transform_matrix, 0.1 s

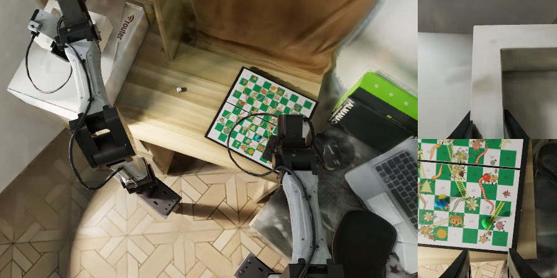R 304 -22 196, 33 12 -94, 28 -96 -2, 30. L 150 617 280, -18 68 -71, 95 32 7, 22. Camera 4 -3 1170, 20 16 -97, 62 -79 0
right matrix: 0.903 0.281 0.326 0.304 0.257 -0.959 0.116 -0.022 0.345 -0.020 -0.938 0.196; gripper: 0.030
left matrix: -0.275 0.945 -0.177 0.150 0.664 0.320 0.676 0.617 0.696 0.068 -0.715 0.280; gripper: 0.022

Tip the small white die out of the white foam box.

right matrix: 0.908 0.272 0.320 0.305 0.258 -0.962 0.086 -0.024 0.331 0.004 -0.944 0.181; gripper: 0.029
left matrix: -0.225 0.945 -0.238 0.141 0.671 0.327 0.665 0.619 0.707 -0.010 -0.708 0.237; gripper: 0.000
